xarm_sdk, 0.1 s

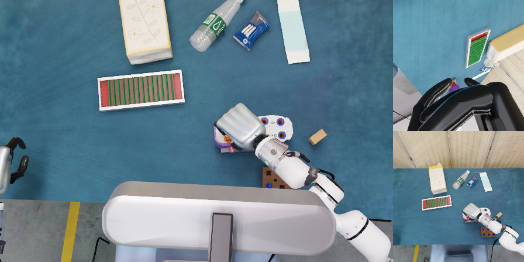R 381 -77 125, -32 34 -88, 74 68 -1, 27, tips -22 102 113, -42 124 138, -43 79 92, -54 79 74, -68 84 61. L 320 420 187, 42 -61 -67, 88 9 47, 17, tips 28 98 114, 53 115 133, 49 78 87, 63 78 74, 72 83 55. Camera 209 1 1117, 19 1 -98, 3 -100 0
right.set_servo_cartesian([381.0, -76.8, 124.6, -179.4, -27.9, 132.4])
right.set_gripper_position(224)
right.move_thumb(-22.4, 101.9, 113.1)
right.move_index(-41.6, 123.6, 137.7)
right.move_middle(-42.7, 79.3, 92.4)
right.move_ring(-54.3, 78.9, 74.2)
right.move_little(-68.4, 84.2, 61.4)
left.set_servo_cartesian([320.2, 419.6, 186.6, 145.1, 35.0, 74.2])
left.set_gripper_position(142)
left.move_thumb(28.4, 97.7, 114.0)
left.move_index(52.9, 114.7, 133.1)
left.move_middle(49.4, 78.0, 86.6)
left.move_ring(63.3, 78.2, 73.9)
left.move_little(72.2, 83.5, 54.6)

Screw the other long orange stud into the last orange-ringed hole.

right.set_servo_cartesian([383.3, -77.2, 127.6, -179.8, -28.1, 141.3])
right.set_gripper_position(278)
right.move_thumb(-22.1, 102.4, 112.3)
right.move_index(-41.6, 123.4, 137.6)
right.move_ring(-54.2, 78.9, 74.1)
left.set_servo_cartesian([320.3, 419.4, 186.7, 145.0, 35.0, 74.2])
left.set_gripper_position(155)
left.move_thumb(28.1, 98.0, 113.5)
left.move_index(52.8, 114.4, 133.0)
left.move_ring(63.2, 78.2, 73.8)
